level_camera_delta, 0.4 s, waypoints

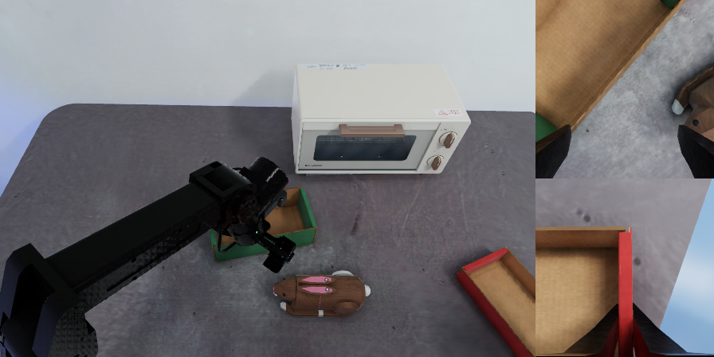R 540 714 128, 46 87 20, 39 0 -92, 8. L -18 640 336, 15 97 18, 80 -1 -61, 81. Camera 739, 1 79 62, 100 -1 0

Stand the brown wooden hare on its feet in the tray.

R500500500500500500492 L555498469502555495501
